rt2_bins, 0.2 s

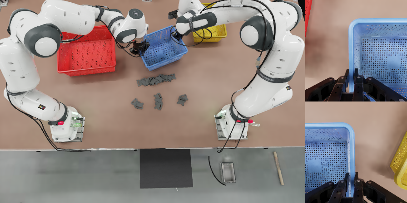R 523 -215 106, 1 0 -100, 41 -91 0, 13. L 406 52 104, 0 0 -100, 41 -91 0, 12. Camera -249 -21 1128, 30 0 -95, -1 -100 0

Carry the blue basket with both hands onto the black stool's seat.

0 128 127 130 128 129 128 255 129 127 130 127 127 128 255
